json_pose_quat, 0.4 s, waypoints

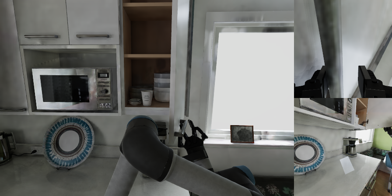R 287 -358 538, 64 22 74, -29 -82 49, 32. Camera -419 -169 803, 98 -1 -19, -1 -100 0
{"arm": {"position": [0.287, -0.358, 0.538], "rotation": [0.226, 0.305, 0.198, 0.904], "gripper": 0.032}}

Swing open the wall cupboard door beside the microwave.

{"arm": {"position": [0.282, -0.367, 0.535], "rotation": [0.210, 0.298, 0.206, 0.908]}}
